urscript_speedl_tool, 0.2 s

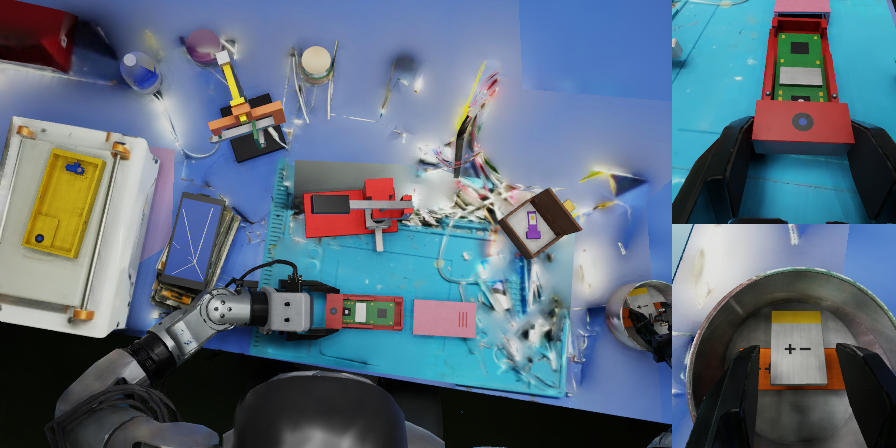R 453 839 -10, -11 81 58, 99 1 17, 41. L -1 861 -8, 90 44 -3, -4 2 -100, 50. Camera 873, 1 99 14, 100 -1 0

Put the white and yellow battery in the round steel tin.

speedl(in_tool([0.003, -0.002, 0.000, 0.00, 0.00, 0.00]), a=5) # right
rq_move(128) # right
speedl(in_tool([0.000, 0.000, 0.000, 0.00, 0.00, 0.00]), a=5) # left
rq_move(148) # left
